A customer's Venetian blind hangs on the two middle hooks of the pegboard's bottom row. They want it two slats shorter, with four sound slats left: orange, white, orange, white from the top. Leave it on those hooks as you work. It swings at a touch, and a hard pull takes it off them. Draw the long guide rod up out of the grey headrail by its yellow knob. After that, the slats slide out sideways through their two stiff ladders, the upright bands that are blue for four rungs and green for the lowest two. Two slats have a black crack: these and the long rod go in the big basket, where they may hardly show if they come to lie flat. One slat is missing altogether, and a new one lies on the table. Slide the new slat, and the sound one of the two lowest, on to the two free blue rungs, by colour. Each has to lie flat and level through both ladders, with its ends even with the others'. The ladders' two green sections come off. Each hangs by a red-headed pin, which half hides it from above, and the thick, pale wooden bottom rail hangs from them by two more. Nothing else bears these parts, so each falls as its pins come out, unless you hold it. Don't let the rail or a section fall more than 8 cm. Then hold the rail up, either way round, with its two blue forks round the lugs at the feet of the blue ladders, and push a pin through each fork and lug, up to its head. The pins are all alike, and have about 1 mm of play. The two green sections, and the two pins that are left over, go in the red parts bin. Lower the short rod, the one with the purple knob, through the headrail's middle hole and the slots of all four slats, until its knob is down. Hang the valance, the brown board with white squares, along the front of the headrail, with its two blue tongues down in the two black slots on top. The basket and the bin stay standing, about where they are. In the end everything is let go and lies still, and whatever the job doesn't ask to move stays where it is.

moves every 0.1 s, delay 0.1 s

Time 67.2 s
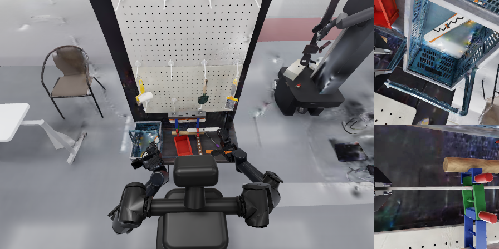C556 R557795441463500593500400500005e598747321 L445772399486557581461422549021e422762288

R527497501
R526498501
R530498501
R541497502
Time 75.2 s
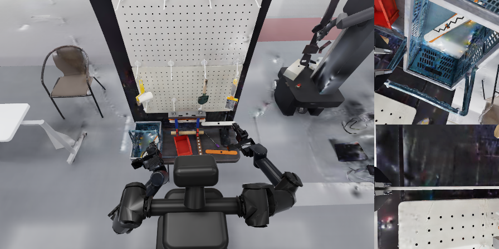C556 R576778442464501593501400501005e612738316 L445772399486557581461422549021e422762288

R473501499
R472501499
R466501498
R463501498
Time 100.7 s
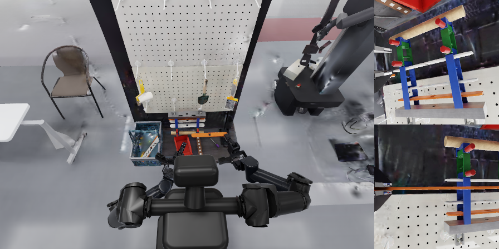C556 R564775419463500593501400501005e623727309 L492780403534514593526404505025e416759293

R526497509 L497502499499501508500e496498500
R530496510 L497504499498502511500
R541495514 L495504500498502512500
R527496510 L497501500499501507500
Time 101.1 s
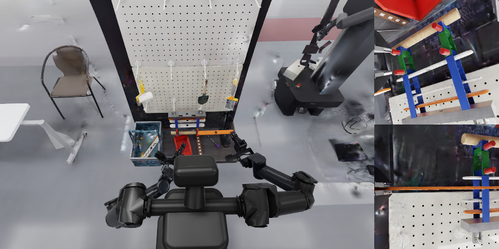C556 R575773423463500593500400501005e625724309 L491781403534522592540409507025e413758294

R526497511 L498501500499502507500
R529496514 L497504500498502511500
R536495518 L495503501498502512500
R526495526 L497503501498503513500
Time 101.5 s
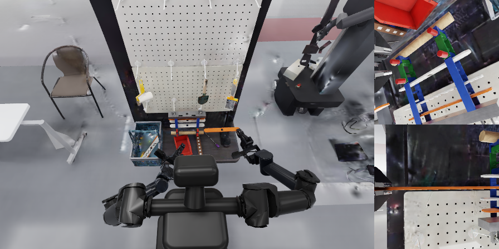C556 R585772428463501593500400501005e625723311 L489783403533529590552415509025e410756297

R517497534 L496504501498503516500
R507497528e487514515 L496501502498502512500
R499497522e488513511 L496502502498503512500
R490500519 L495504501497503516500
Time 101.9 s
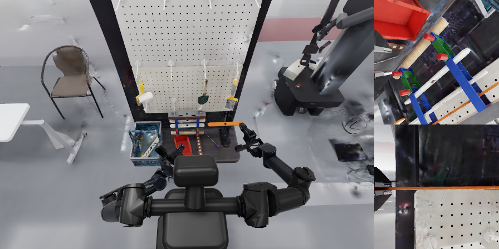C556 R588771439463500593500400500005e621726316 L488785403529539587568427510025e407753301

R482501512 L494504502497503519500
R483498505 L495503503498504518500
R490500500 L497500503499503510500e499498506
R496501499 L497501503499502511500e500498506
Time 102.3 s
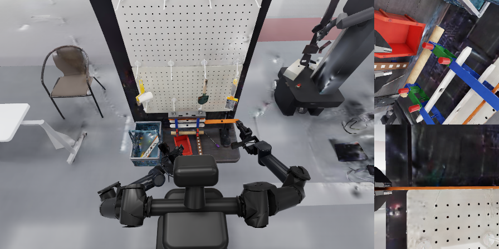C556 R581771442463500593500400500005e619728318 L485787403523549584583445509025e405750307

R501502499 L495505501497502515500
R501502500 L496504502497504518500
R501503500 L495502503498504518500
R501502499 L495502504498503518500
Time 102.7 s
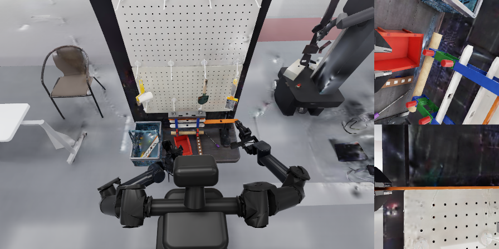C556 R581771442463500593500400500005e619728318 L483790403513558581594467508025e405749311

R501501499 L495503503498503516500
R501501500 L498501503499502511500
L498502502498502511500
L498504501497503514500
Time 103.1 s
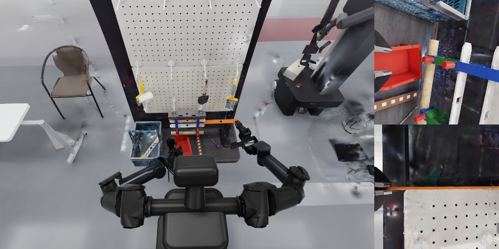C556 R582771442464500593500400500005e619728318 L480792404504563578599488505025e406747317

L499501503499502509500
L501499503500501505500
L499501500499501506500
L501501500499501504500
